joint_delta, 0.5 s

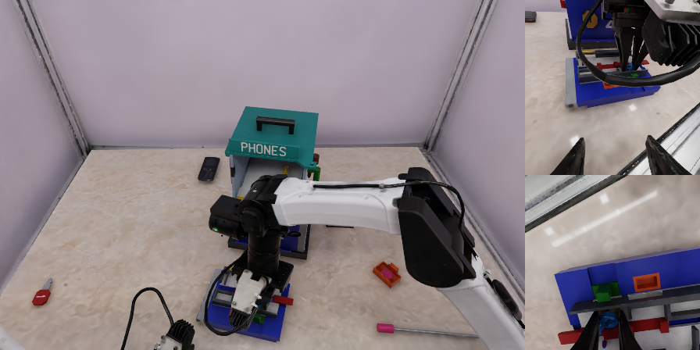R joints 63 135 115 -73 -12 -93, 172 13 43, -22 5 -97, 41 91 -5, 18. L joints -107 94 21 18 -62 -62, 66 114 46, 76 -52 -39, -50 -85 15, 60. Camera -174 19 664, 76 -2 -65, -2 -100 0

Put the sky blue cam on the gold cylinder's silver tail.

R539483469538594544482 L500500500500500500501
